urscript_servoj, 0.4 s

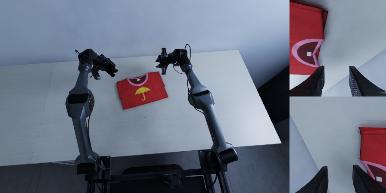R joints 16 161 -160 23 65 99, 596 -68 89, 39 46 -80, -91 8 -40, 33. L joints 1 139 -126 -30 68 -106, 547 210 132, 28 -44 -85, 89 45 6, 33. Camera -48 46 897, 45 -1 -89, -6 -100 -2
servoj([0.2788, 2.8127, -2.7990, 0.3949, 1.1312, 1.7204]) # right
rq_move(171) # right
servoj([0.0160, 2.4295, -2.1933, -0.5278, 1.1849, -1.8560]) # left
rq_move(169) # left

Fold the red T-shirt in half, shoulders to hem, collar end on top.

servoj([0.2700, 2.7812, -2.8173, 0.4106, 1.1198, 1.7216]) # right
rq_move(167) # right
servoj([0.0204, 2.4274, -2.1797, -0.5155, 1.1855, -1.8386]) # left
rq_move(168) # left
